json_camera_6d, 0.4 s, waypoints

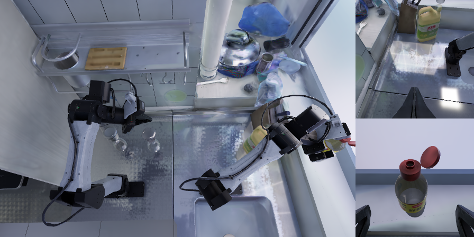R 503 74 647, 91 17 38, 3 88 -47, 98. L -107 3 692, 86 11 50, 16 86 -48, 0. Camera 797, -2 -47 -88
{"right": {"position": [0.503, 0.074, 0.647], "rotation": [0.417, -0.440, -0.795, 0.029, 0.881, -0.472], "gripper": 0.098}, "left": {"position": [-0.107, 0.003, 0.692], "rotation": [0.483, -0.491, -0.725, 0.162, 0.864, -0.477], "gripper": 0.000}}

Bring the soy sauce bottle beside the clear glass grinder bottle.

{"right": {"position": [0.537, 0.095, 0.698], "rotation": [0.256, -0.442, -0.860, -0.054, 0.881, -0.469], "gripper": 0.098}, "left": {"position": [-0.108, 0.003, 0.692], "rotation": [0.483, -0.491, -0.725, 0.163, 0.864, -0.477], "gripper": 0.000}}
